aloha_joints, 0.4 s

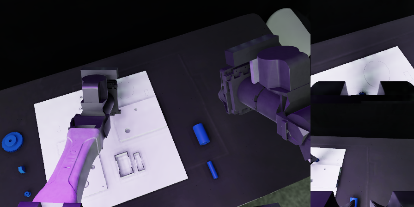R joints 0 72 73 -41 0 0, 340 -248 230, 76 1 -65, 0 -100 0, 28. L joints -25 131 97 -7 0 0, 533 4 32, 69 -32 -65, -42 -91 1, 12. Camera 157 10 761, 39 -16 -91, -40 -92 -1
[-0.436, 2.281, 1.699, -0.123, 0.000, -0.007, 0.16, 0.004, 1.255, 1.267, -0.716, -0.003, 0.005, 0.38]

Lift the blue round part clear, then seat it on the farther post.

[-0.429, 2.217, 1.794, -0.275, 0.000, -0.002, 0.00, 0.004, 1.255, 1.267, -0.716, -0.003, 0.005, 0.38]
